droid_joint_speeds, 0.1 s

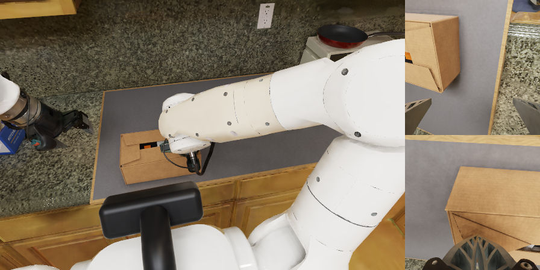R joints 78 -71 -52 -129 10 -10 44, 409 -92 184, 56 -7 -82, -2 99 -10, 0. L joints -51 -27 32 -99 -12 -53 -67, 451 209 231, 32 -31 -89, -3 94 -34, 84. Camera -118 -31 735, 71 -14 -69, -19 -98 0

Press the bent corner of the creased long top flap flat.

[-0.11, 0.01, -0.13, 0.10, -0.16, -0.03, -0.07, 1.00, 0.00, 0.00, 0.00, 0.00, 0.00, 0.00, 0.00, 0.00]
